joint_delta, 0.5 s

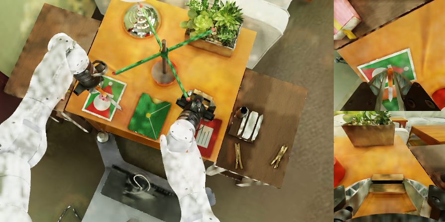R joints -61 -88 40 -47 48 11 -37, 595 -44 12, 76 -6 -65, -7 -100 0, 76. L joints 46 -60 -55 -40 -140 26 77, 472 325 38, -4 -16 -99, 95 -33 1, 12. Camera 224 -60 1336, 20 9 -98, 39 -92 0

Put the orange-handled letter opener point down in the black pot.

R502501501503500500504522 L490510539502469494489488
